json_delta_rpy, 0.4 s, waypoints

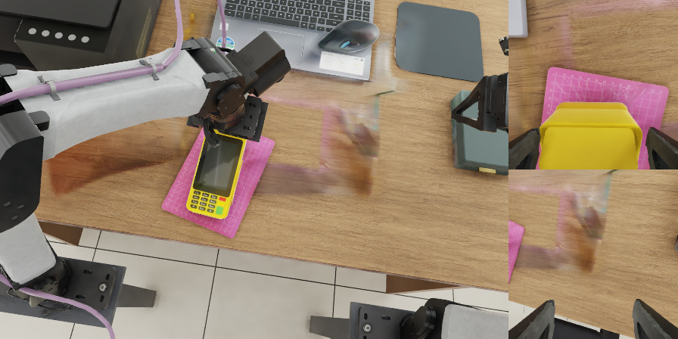R 298 -293 257, 28 27 -92, 15 -96 -24, 53. L 314 62 96, 31 -1 -95, -8 -100 -2, 72. Camera -3 8 714, 35 -1 -94, 14 -99 6

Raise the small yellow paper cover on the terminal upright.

{"right": {"grip": 0.60}, "left": {"position": {"x": -28.0, "y": 5.2, "z": -1.4}, "rotation": {"roll": -2.2, "pitch": -21.5, "yaw": -0.3}}}
